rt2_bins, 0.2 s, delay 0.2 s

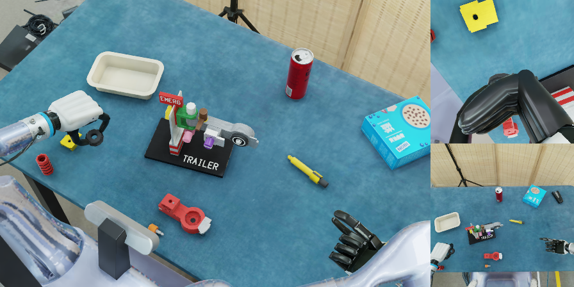R 377 -252 197, 57 81 14, 20 3 -98, 44, tips -25 90 119, -43 124 140, -31 76 72, -48 78 65, -63 79 55. L 308 330 89, 5 -31 -95, 97 -20 11, 35, tips 10 93 117, 31 120 140, 28 79 84, 44 75 72, 59 76 62. Camera -125 -304 1135, 46 31 -83, 55 -83 0

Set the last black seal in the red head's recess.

0 135 132 127 148 155 101 134 128 128 128 128 128 128 128 128 128 128 128 128 128 128 128 126 115 146 163 101 117 255 128 128 128 128 128 128 128 128 128 128 128 128 128 128 128
